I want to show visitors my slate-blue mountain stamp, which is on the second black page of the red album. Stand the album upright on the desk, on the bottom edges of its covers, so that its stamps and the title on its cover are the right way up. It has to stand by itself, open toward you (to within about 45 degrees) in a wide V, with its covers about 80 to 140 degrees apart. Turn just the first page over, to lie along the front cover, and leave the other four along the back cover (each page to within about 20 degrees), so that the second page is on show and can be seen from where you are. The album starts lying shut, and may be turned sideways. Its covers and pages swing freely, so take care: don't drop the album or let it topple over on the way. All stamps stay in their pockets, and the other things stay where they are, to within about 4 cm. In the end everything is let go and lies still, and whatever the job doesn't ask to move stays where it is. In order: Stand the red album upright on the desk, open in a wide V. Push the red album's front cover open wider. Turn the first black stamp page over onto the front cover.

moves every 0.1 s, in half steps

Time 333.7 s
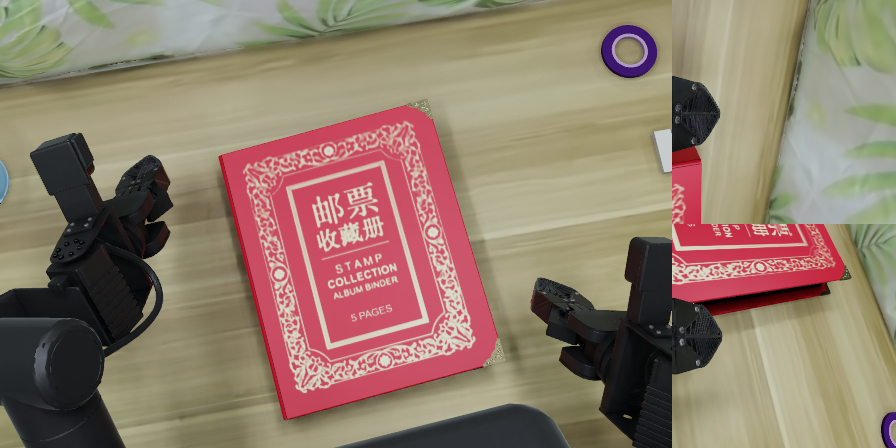C578 R553755281476584548596528499000e579706178 L446754322505574567594474521000e452721208

R438514408474508498500e503472462 L576522569487488491500
R432510404474506500500e503470462 L579520565487490493500
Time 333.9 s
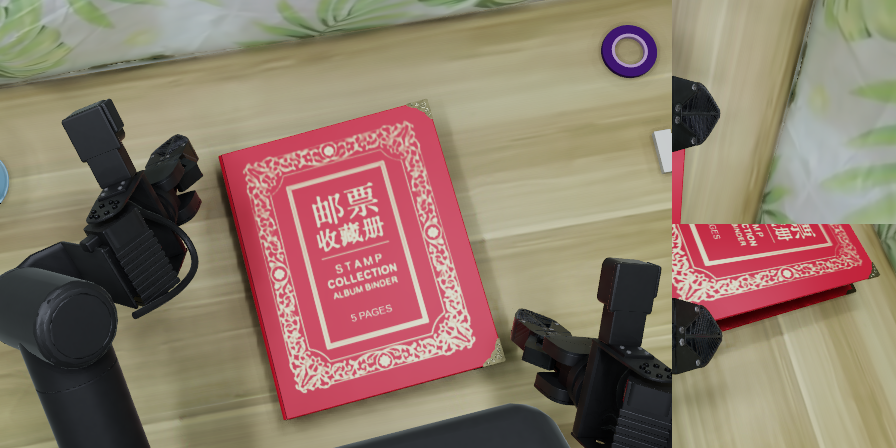C578 R547756272478588542596527493000e579703174 L453756329504577564592473527000e451720215

R432508402474504498500 L580514567489492493500
R432502404474504496500 L582510567488494495500
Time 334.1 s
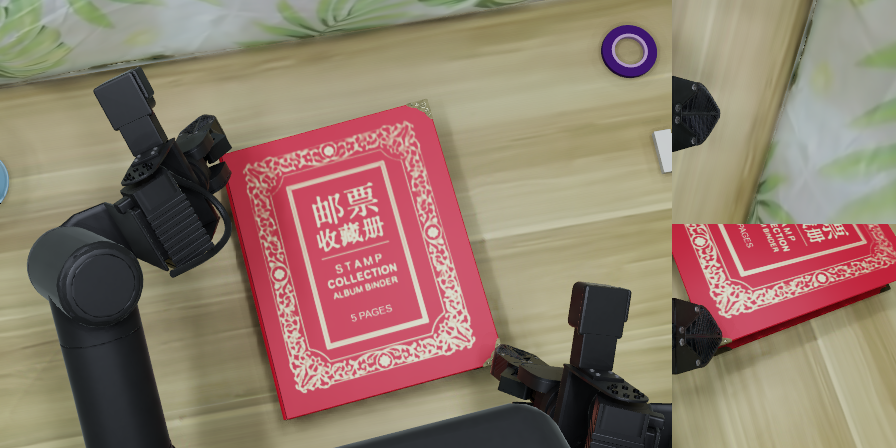C578 R542757262482592534597523489000e578700171 L461758335503580560591472532000e451719221

R437496420480504498500e496476474 L571506556490496495500
R445496435484502501500e504480480 L558502547492496497500
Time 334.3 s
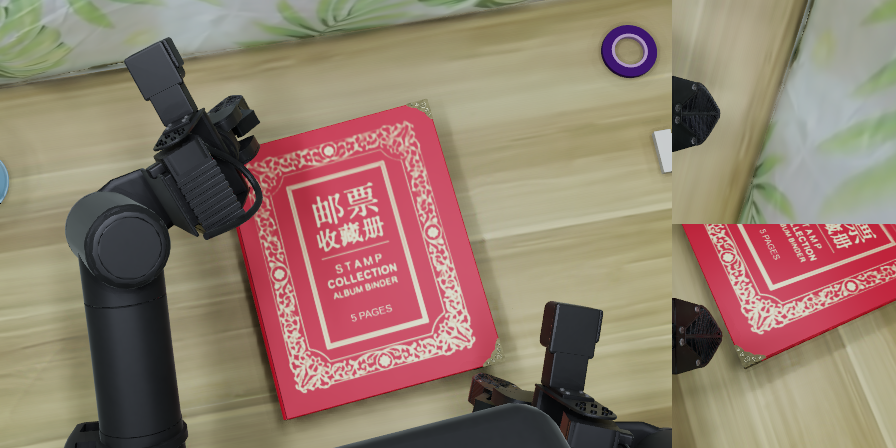C578 R536756255483595528597522485000e577698169 L467759341504582557590472535000e451717228

R471498461490500499500 L530502525
R485498487 L513498509
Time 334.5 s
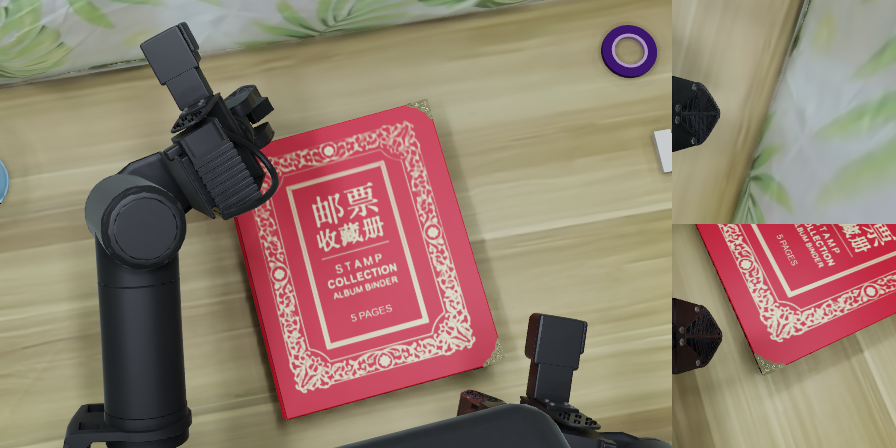C578 R534756252483595525597521485000e577698168 L470758343503582557589472535000e451716230

hold
hold
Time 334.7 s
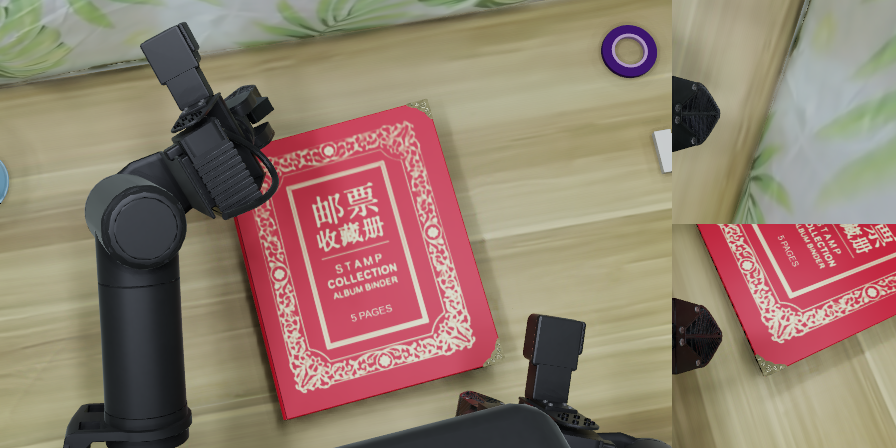C578 R534756252483595525597521485000e577698168 L470759343503582557589472535000e451716230

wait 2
R500534504 L500532496
R499566508 L503566492
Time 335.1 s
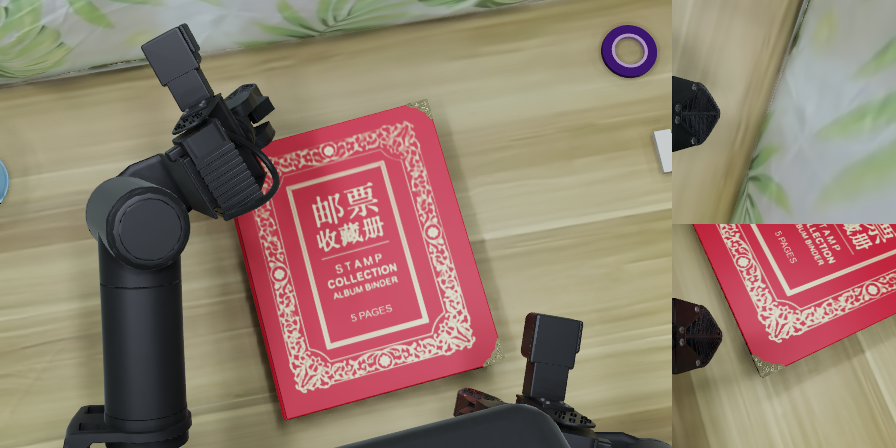C578 R533761253483595526597521485000e577698168 L470762343503582557589472535000e451717229

R497560514e540514526 L504568474
R492538523e547524540 L507546464e463506467
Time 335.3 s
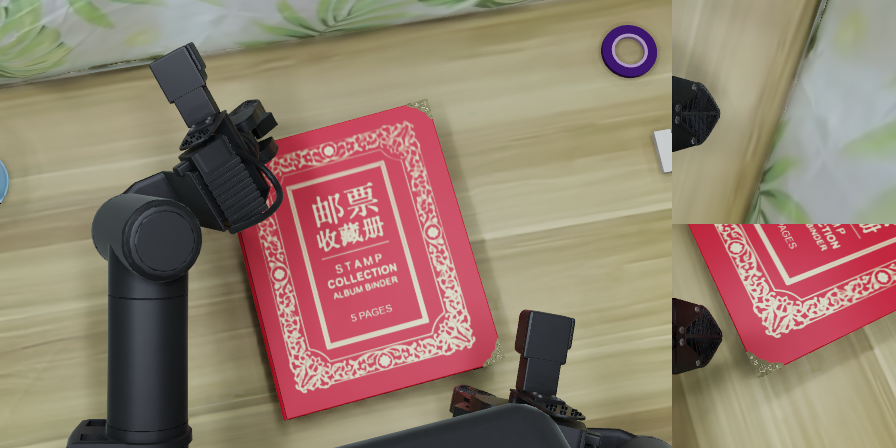C578 R533766255483595525596521484000e581699170 L471768341504582557589472536000e449718226

R507518531504494502500 L491520461497494494500e453506464
R525506532506494503500 L470510455495490490500
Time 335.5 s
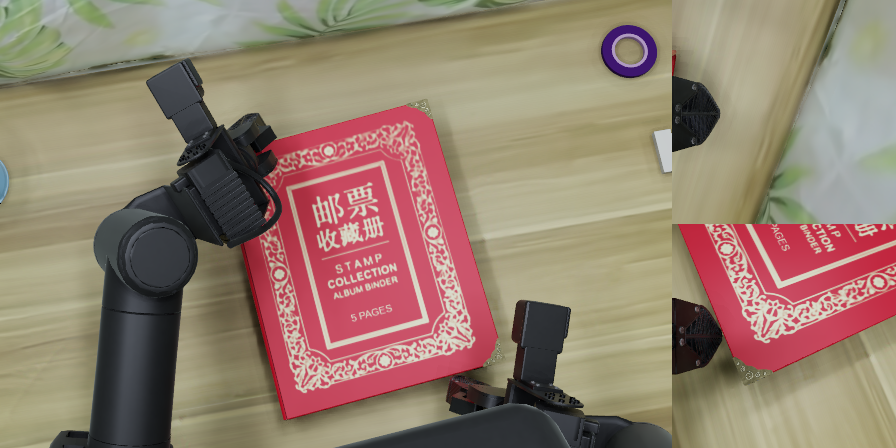C578 R533767257481595526596523486000e585701174 L470769337505583556587469538000e445718223

R552502545508494501500 L457502442492480481500
R559500557512494501500e592492546 L444508423488474477500
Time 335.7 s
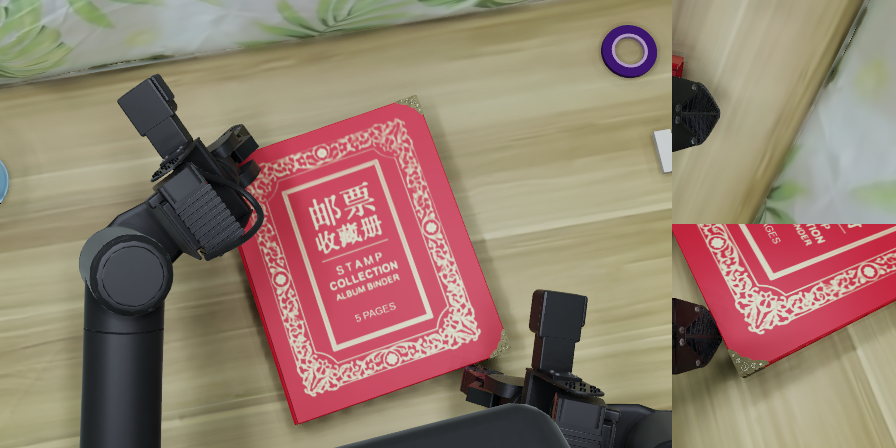C578 R538768262479594528596525489000e590701177 L465768332507584555581464545000e444719218

R562500570514494499500e596490552 L448514409486472475500e471506421
R554500571512490501500 L452516402484472475500e465502417
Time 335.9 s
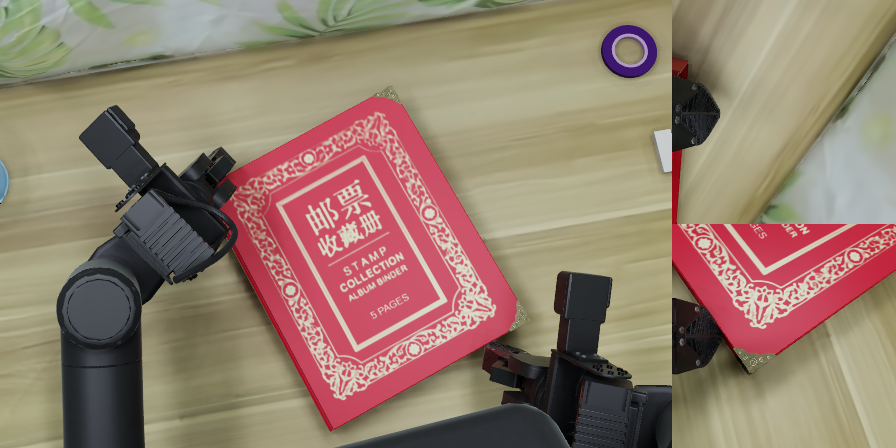C578 R544768268478592531596526492000e599700182 L460768324510585552572458555000e442720210

R541498578514492503500 L461518396482474476500
R539496586514494501500 L471514395482474476500
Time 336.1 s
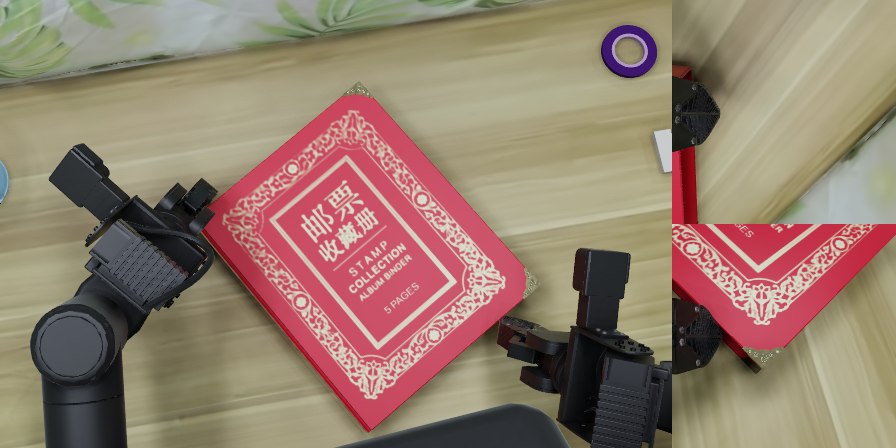C578 R548768276476591535596527496000e603701187 L456769314513587548562456564000e441720202

R525496584512492503500 L483508396482472474500e496492411
R518496590514492503500 L489508397482472474500e490484407
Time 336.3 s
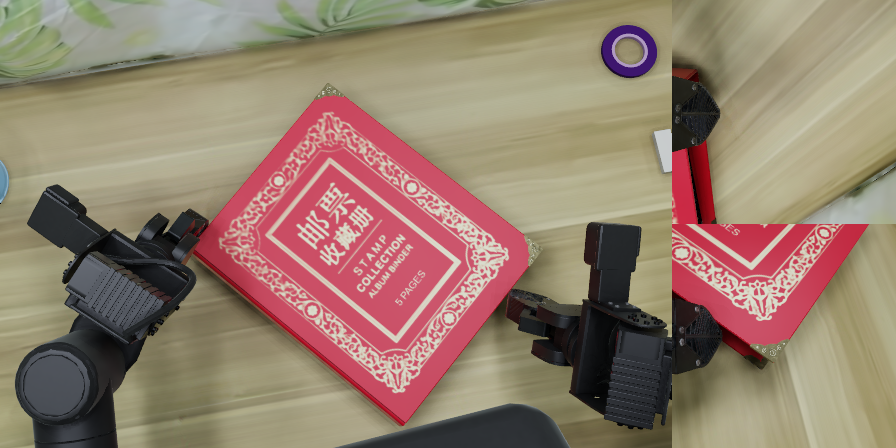C578 R550768284474589538596528499000e606702193 L454769304516588544550454573000e441719193

R508496593514492503500 L493508395482474478500
R500496592514492503500 L495506397482472478500
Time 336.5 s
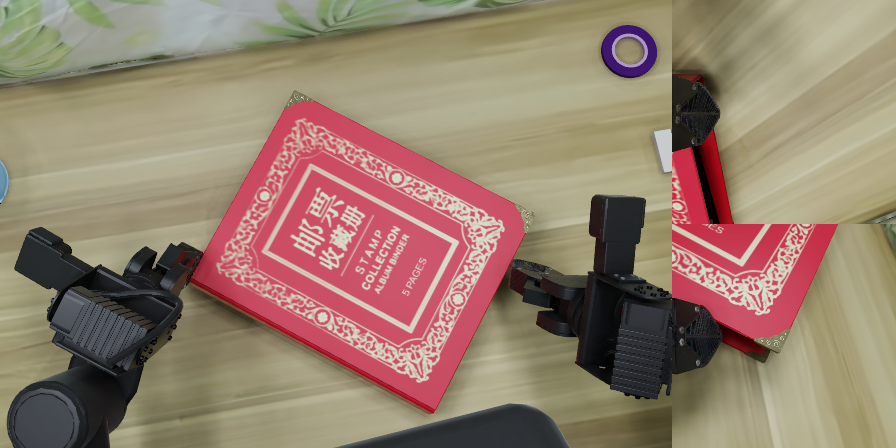C578 R551768293472587541596529503000e607704198 L454769294519589540539455580000e441717185

R493496576512494503500 L499504418487476483500e498476426
R489496553508496501500 L501504438489482487500e477474440
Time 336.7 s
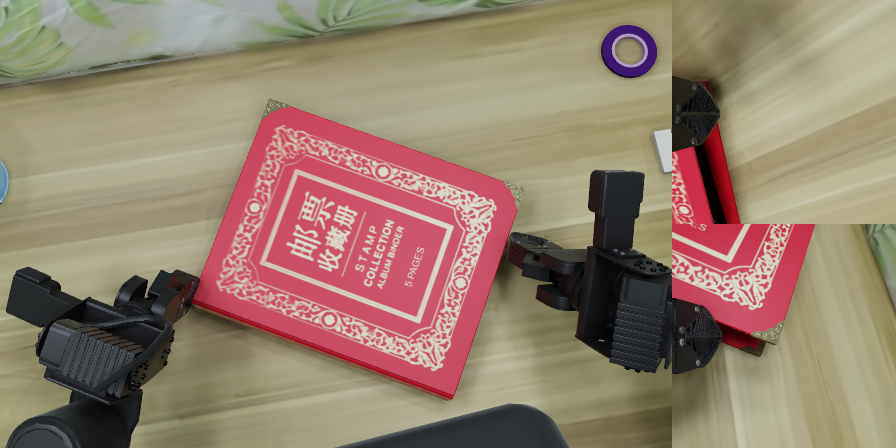C578 R550768300471585544595529506000e607705203 L453769287521590539529457585000e442715179

R504484522516486503500 L495498463481496488514
R522472502527478508500 L485492485471504483506
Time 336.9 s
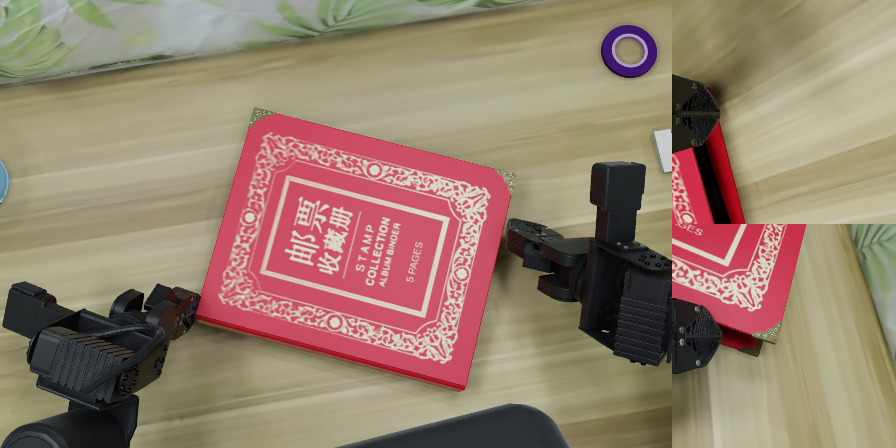C578 R550765303466580549594531514000e610702202 L453770282526592530527463589004e437714179

R544454476534472507500e563410417 L468480499466506481507e418500571
R554442460536468507500 L458474494460506478500e345460573
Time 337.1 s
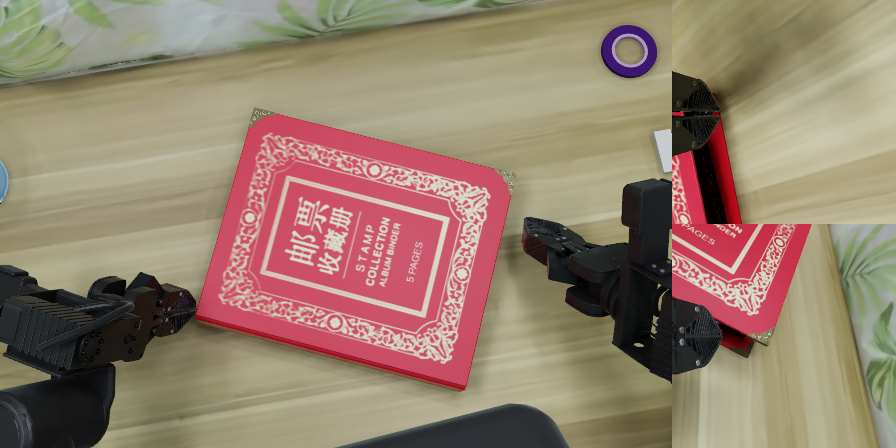C578 R554759302457571556590532529000e616694194 L451767281536592517525473593006e427713186

R554432456532472507500 L457472482458506478515
R552434452526476504500 L455476466456508480513
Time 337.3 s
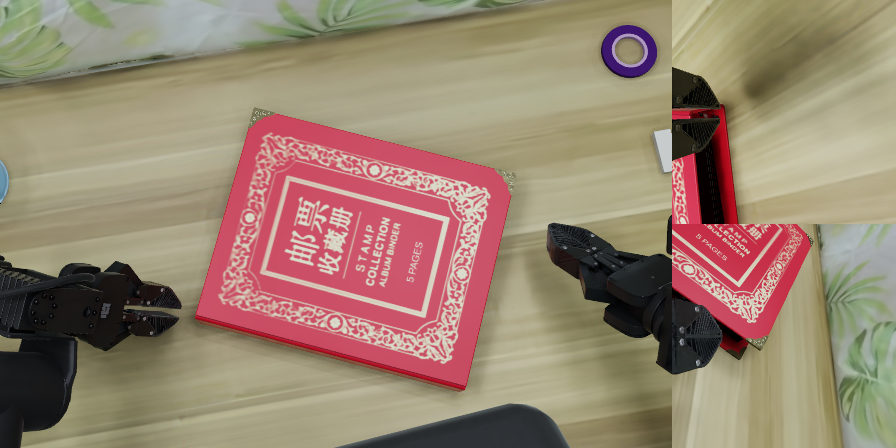C578 R559751298449563559586531542000e620683186 L447764279545589501526486596014e411706193

R541442461520482502500 L465478463463508485519e391418549
R535456469514488501500 L467482467471506489513e420430537
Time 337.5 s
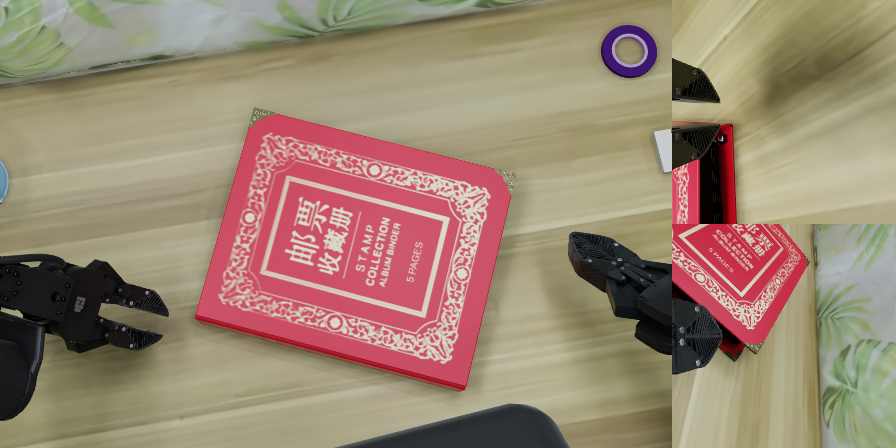C578 R563745295445558560583528549000e621676180 L444761275550586489528497596024e401698197

R517476483506494501500 L484492481486502495509
R509496493 L490500497
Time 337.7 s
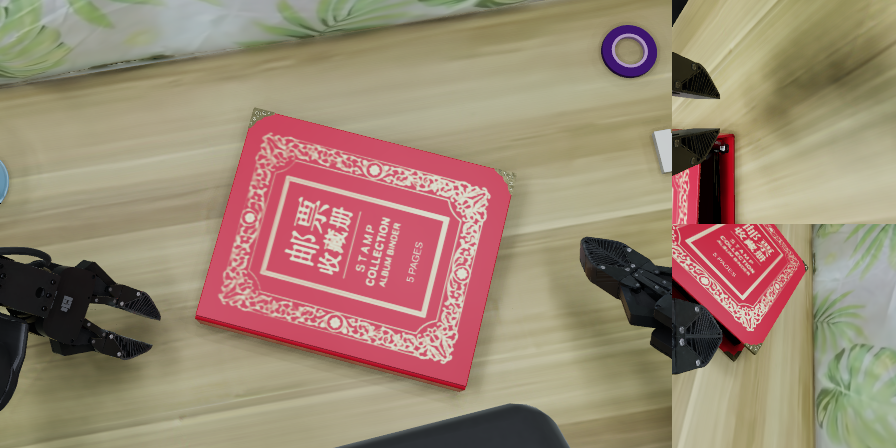C578 R564744294444557560582528550000e621673178 L443761274551585485528500596030e397695199

hold
hold
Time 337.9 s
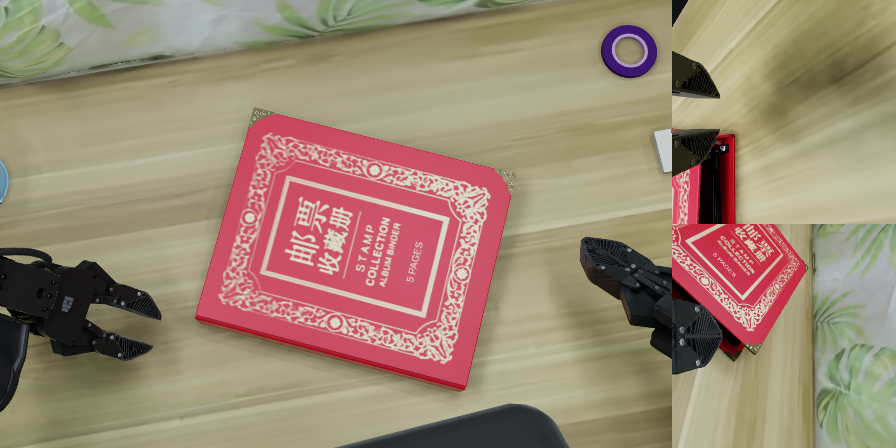C578 R564744294444557560582528550000e621673178 L443761273551585485528500596030e397695199

hold
L511508513
L522516528
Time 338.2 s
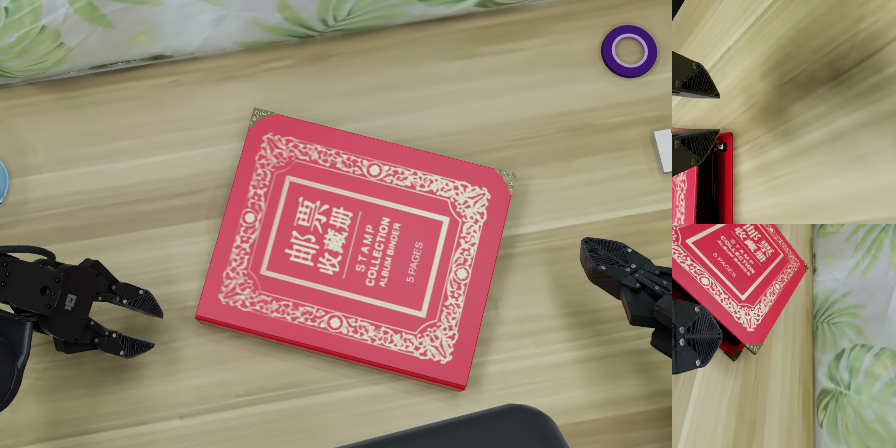C578 R564744294444557560582528550000e621673178 L444762275550585485528500596030e398696200

L538524529500498498500e505508537
L542532524e503504532
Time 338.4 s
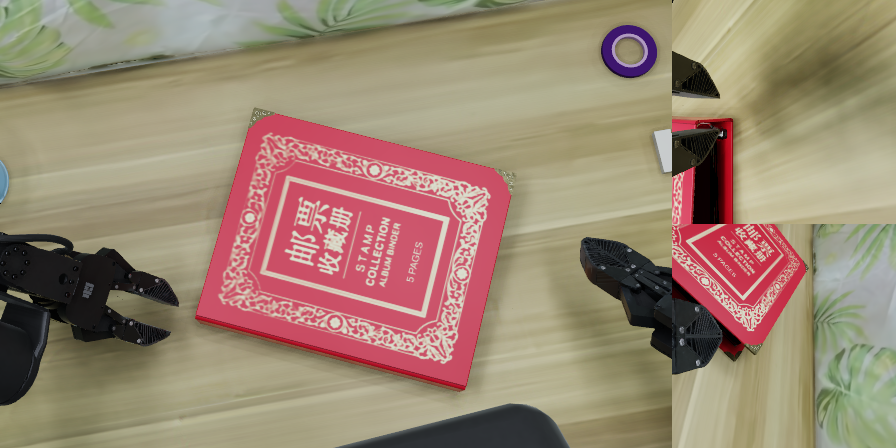C578 R564744293444557560582528550000e621673178 L448765278551585486527500596030e399697203

L540540505498500502494
L543542496500500500494
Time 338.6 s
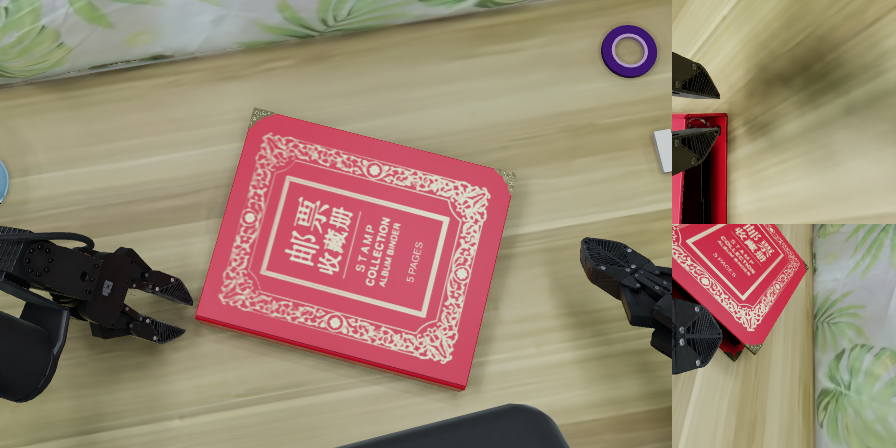C578 R564744293444557560582528550000e621673178 L452769278551585486526500596028e400698205

L537532491500500498491
L525526490498500500494e499500506
